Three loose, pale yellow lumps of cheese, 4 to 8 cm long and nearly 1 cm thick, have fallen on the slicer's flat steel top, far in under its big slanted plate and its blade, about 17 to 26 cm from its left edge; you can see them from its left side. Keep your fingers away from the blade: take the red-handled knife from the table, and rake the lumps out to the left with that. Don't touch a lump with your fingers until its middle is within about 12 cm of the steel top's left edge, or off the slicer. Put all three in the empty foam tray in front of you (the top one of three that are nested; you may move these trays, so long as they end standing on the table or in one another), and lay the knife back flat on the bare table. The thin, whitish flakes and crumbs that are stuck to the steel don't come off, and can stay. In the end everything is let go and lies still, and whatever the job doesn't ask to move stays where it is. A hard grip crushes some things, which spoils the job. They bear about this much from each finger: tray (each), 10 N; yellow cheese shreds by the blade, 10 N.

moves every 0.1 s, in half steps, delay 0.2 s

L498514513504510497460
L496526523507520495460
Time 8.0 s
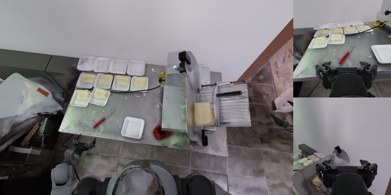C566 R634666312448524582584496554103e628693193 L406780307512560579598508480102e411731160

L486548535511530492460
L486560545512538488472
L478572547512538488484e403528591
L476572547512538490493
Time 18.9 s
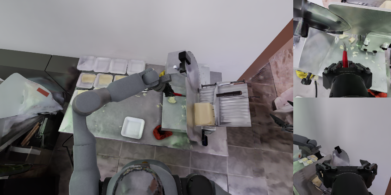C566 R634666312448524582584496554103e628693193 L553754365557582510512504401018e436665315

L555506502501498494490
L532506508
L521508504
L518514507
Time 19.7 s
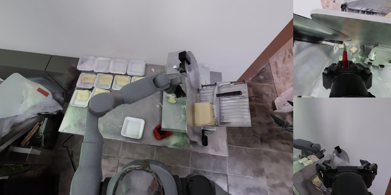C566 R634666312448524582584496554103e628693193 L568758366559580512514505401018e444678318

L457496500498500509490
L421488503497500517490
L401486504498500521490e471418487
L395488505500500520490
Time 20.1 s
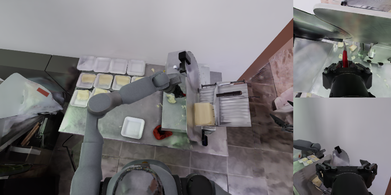C566 R634666312448524582584496554103e628693193 L563758366556582510513504401018e442680318

L393494504502500520490
L402500500499500514490
L410502498498500511490
L431502501500500508490e479456484
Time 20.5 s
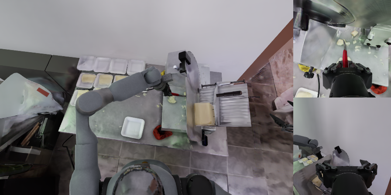C566 R634666312448524582584496554103e628693193 L542756366545589509513504401018e434667315

L451500499499500506490e495454483
L475500499
L494500499
hold
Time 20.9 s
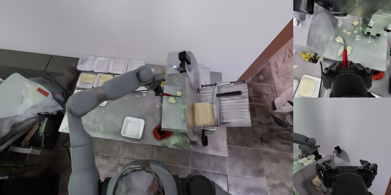C566 R634666312448524582584496554103e628693193 L529757366540591509513504401018e429660312

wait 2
L502484502
L504468501
L533464490502500498490
L563468476501502494490e535472491
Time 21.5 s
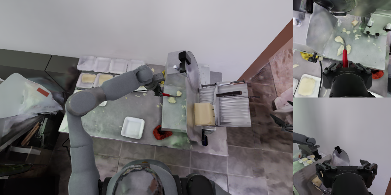C566 R634666312448524582584496554103e628693193 L529755366539592508512504401018e430658312

L589492455500504492490e546484497
L593512454505504493490
L592522448500504492490
L588520449499504492490
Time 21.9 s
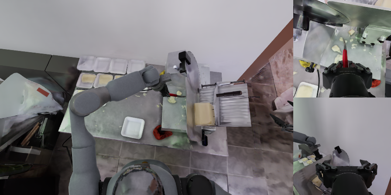C566 R634666312448524582584496554103e628693193 L542751361544589510512505401018e436655311

L567512465501504494490
L552508474501504494490
L533510490e517516505
L520512498e510526508
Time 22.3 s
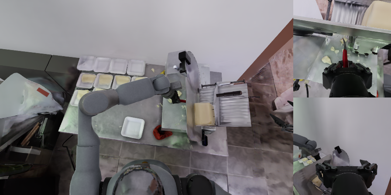C566 R634666312448524582584496554103e628693193 L557754353548587509510505401018e442659313

L520514507
L521516506
L519514505
L517508503
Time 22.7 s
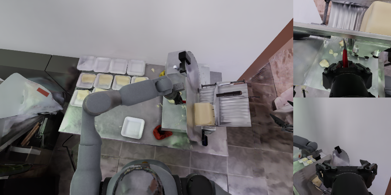C566 R634666312448524582584496554103e628693193 L562757353549587508509505401018e444665315

L486502503499498504490
L460500501498498509490
L427494503500500512490
L407496501499500514490e468438480
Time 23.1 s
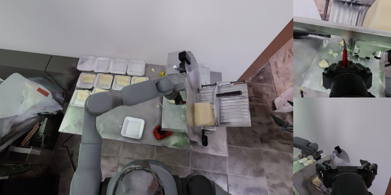C566 R634666312448524582584496554103e628693193 L561758353548587508510504401018e444667315

L398496497499500516490e465436476
L399498492501502516490
L408500489498500513490
L418500487498500511490
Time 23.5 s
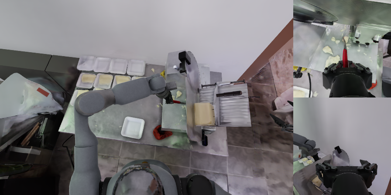C566 R634666312448524582584496554103e628693193 L540757353538592507509504400018e437655311

L439500487500502508490e485456476
L453500490499500506490e500456476
L475502497
L493502497
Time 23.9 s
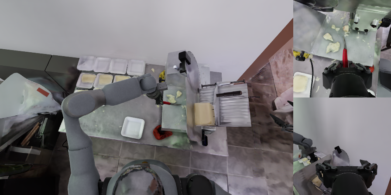C566 R634666312448524582584496554103e628693193 L528757351533594506509504400018e431649308

hold
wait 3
L502484500
L504468499
L533462500501500496490
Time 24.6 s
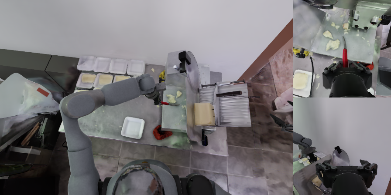C566 R634666312448524582584496554103e628693193 L526756350532595506509503400018e432646306

L561466499502500491490e539480491
L581490497502502489490e551496501
L586510502504500489490
L573518501502498489490
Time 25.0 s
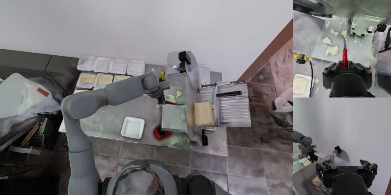C566 R634666312448524582584496554103e628693193 L536750350536593507509504400018e436644305

L558514495500500492490
L531516500
L513524502
L506526501
